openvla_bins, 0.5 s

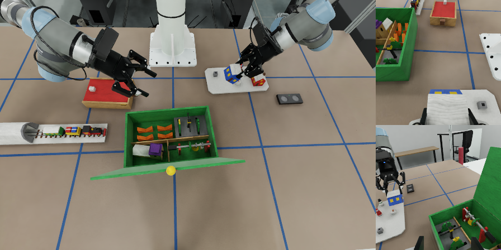R -121 -131 542, 81 39 44, -27 91 -31, 73. L 211 -231 704, -63 36 69, -8 -91 40, 57. Camera 707, 5 -42 -91

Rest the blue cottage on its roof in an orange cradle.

150 122 131 123 140 110 214 119 133 115 126 107 139 50
